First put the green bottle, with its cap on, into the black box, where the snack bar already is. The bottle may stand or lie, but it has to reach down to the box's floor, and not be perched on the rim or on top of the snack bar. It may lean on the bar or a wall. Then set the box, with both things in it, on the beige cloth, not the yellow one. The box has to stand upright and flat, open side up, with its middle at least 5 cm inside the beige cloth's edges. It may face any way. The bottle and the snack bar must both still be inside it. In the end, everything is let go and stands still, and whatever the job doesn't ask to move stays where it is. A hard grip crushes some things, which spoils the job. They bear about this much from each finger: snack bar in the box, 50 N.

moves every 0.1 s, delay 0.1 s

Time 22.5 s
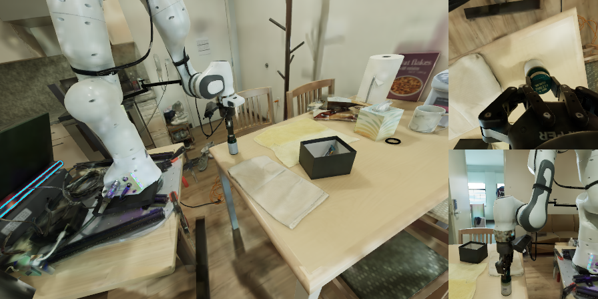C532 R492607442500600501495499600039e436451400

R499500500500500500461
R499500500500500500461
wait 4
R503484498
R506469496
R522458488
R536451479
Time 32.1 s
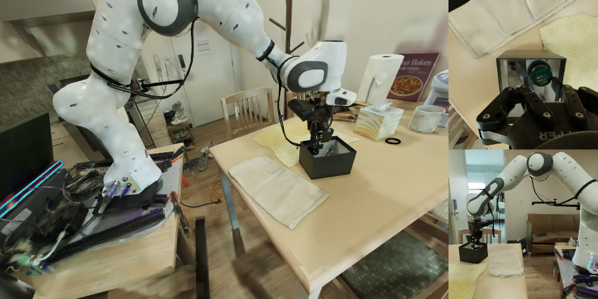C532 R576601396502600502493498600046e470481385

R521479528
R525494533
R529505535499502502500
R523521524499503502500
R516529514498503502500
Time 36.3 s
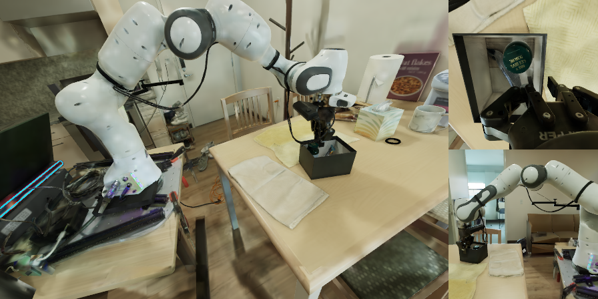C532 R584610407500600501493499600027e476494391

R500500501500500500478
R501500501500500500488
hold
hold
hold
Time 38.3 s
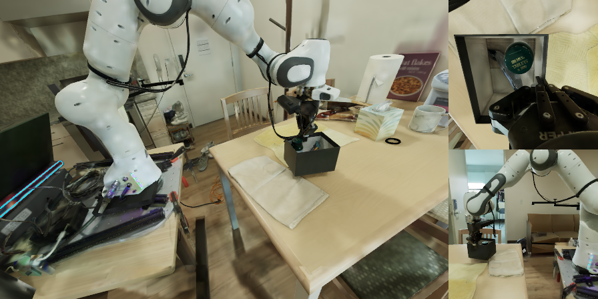C532 R565601404498600500493500600003e465474389

R449493486
R449492486502500497497
R452492487502500497497
R452492487502500497497
R452492488502500497497
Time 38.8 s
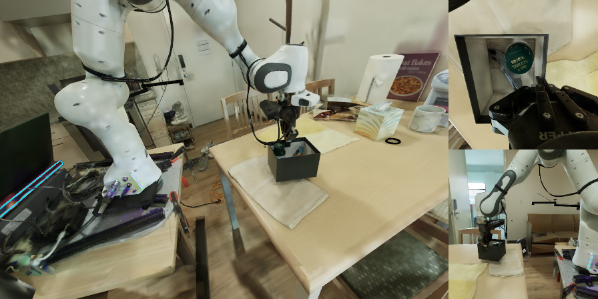C532 R547602400498600499494500600003e456463388

R454493489502500497497
R461499491502499497497
R469503492502499497497
R477506493502499497497
R484507494502499497497
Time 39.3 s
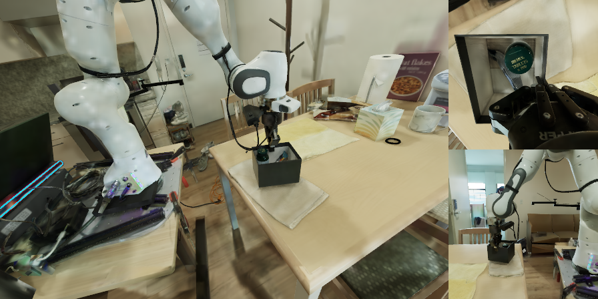C532 R531604397497600499494500600003e449457387

R492503495502499496497
R498503496502499496497
R502502497502499496497
R503503497501499497497
R504503497501499497497
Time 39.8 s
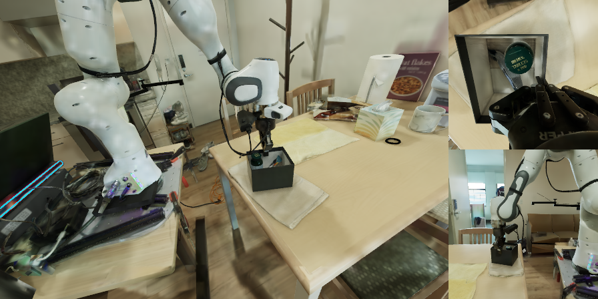C532 R525607396497600500494500600003e449456387

R505505497501499497497
R506507497501499497497
R507508497501499497497
R508507498501499497497
R508506498501499497497
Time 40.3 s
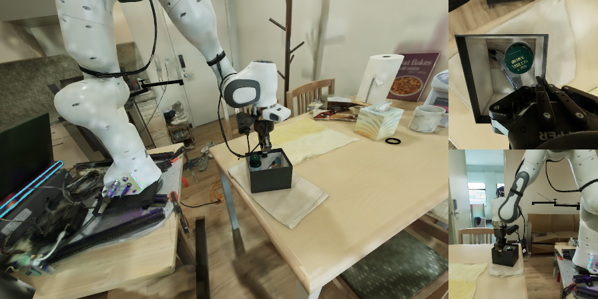C532 R524608396498600500495500600003e449457387

R508505498501499497497
R508505498501499497497
R508505498501499497497
R508505498501499497497
R507505498
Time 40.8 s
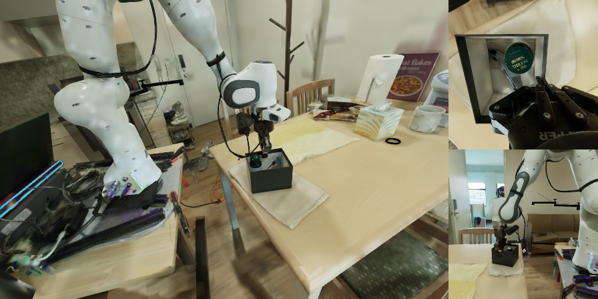C532 R525609396499600500494500600003e449457386

R506505498
R504505499
R502504499
R502504500
R502504500
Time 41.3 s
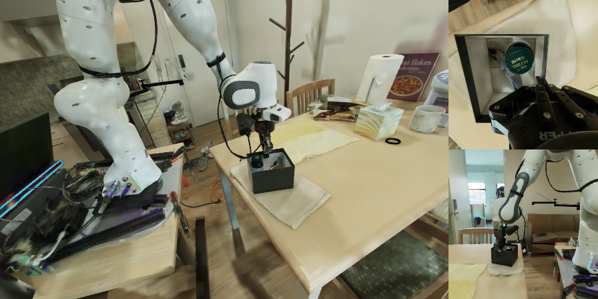C532 R526609396501600500493500600003e449457386

R501503500501500501540
R500503500501500501540
R500501501501500501540
R501498501501501500540
R502480502501501500540
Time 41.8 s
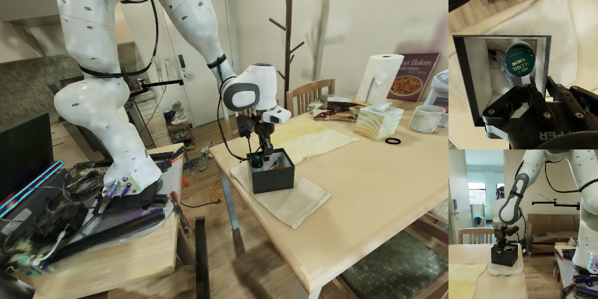C532 R525610395500600500493500600030e450457386

R502464502501501500535
R500445502501500500525
R497430502500500501516
R494420502500500502506
R492417502
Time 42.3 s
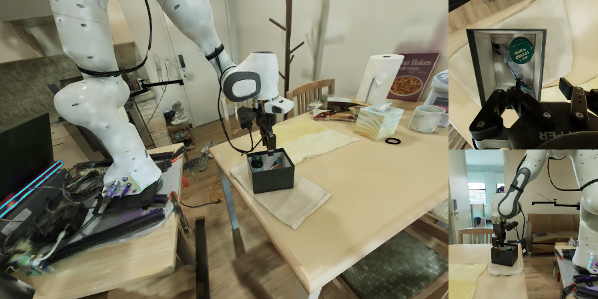C532 R528600395502600500493500600070e444453386

R490438503
R489460503
R489480504
R488492504501501503500
R489495504501501503500
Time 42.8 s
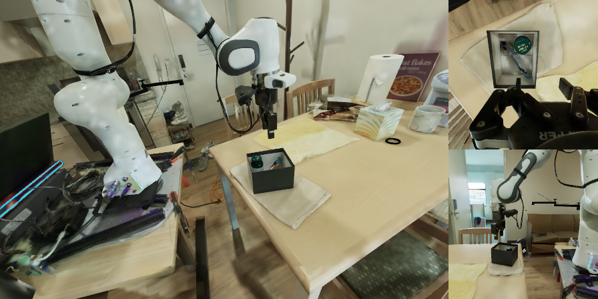C532 R528583395502600500493500600070e432447385

R491494504
R494493503
R497493501
R498495499
R499498498
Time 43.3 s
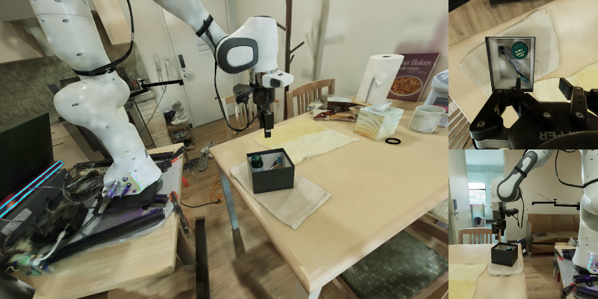C532 R526582396500600501493499600070e431446385

hold
R501502500
R501502501
R502502501
R502502500
R502502500
R502502500
R502502500
R502502500
R502502500
R502501500
R502501500
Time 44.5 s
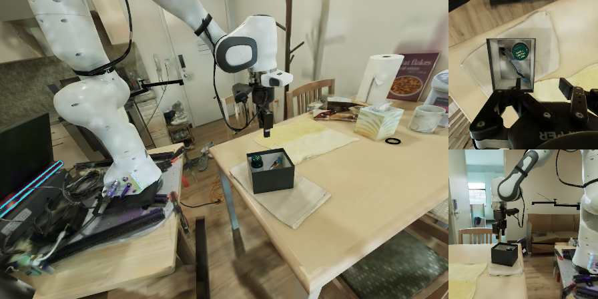C532 R525581396500600501494499600070e430446385

R503500500
R503500500
R503500500
R503500500
R502500500
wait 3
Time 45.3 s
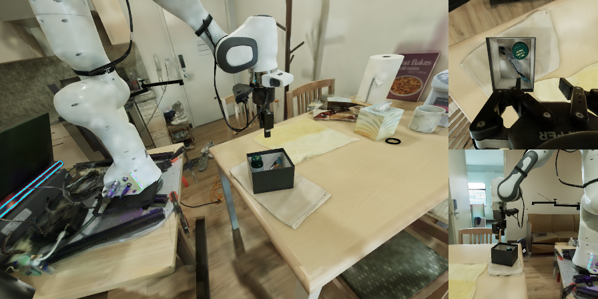C532 R526582396500600501494499600070e431446385

hold
hold
hold
hold
hold
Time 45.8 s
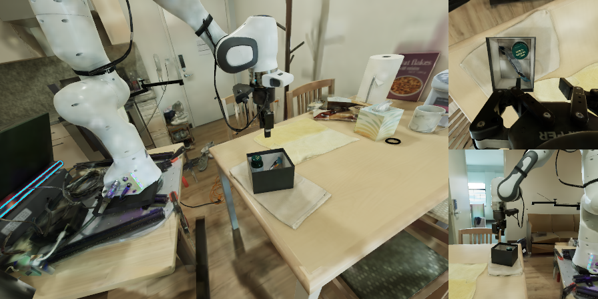C532 R526582396500600501494499600070e431446385

done
